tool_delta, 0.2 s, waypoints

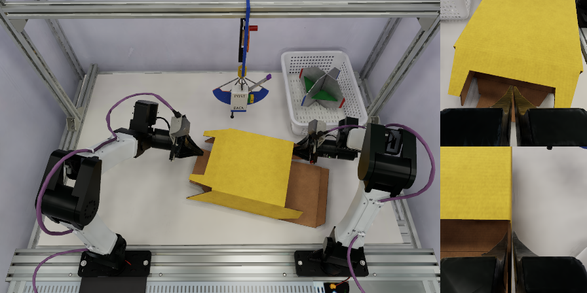R 223 884 515, -96 17 24, 24 -3 97, 2. L -65 807 465, 97 24 -3, -3 -4 -100, 0. Camera 954, -1 86 51, 100 1 0

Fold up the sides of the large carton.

R495499501502498504498 L498483536499500503501
